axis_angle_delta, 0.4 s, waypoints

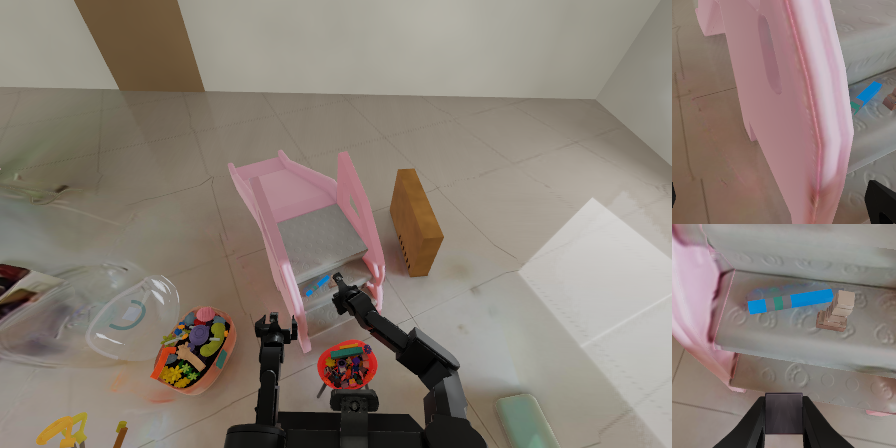R 523 22 503, 58 40 -71, 58 -81 1, 19. L 449 238 467, 93 2 -36, 1 -100 -3, 99. Camera -53 45 1550, 67 -1 -75, 0 -100 1

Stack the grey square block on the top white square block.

right position: 11.2 0.2 -2.9; rotation: 0.04 0.10 -0.99 10.8; gripper: 0.6
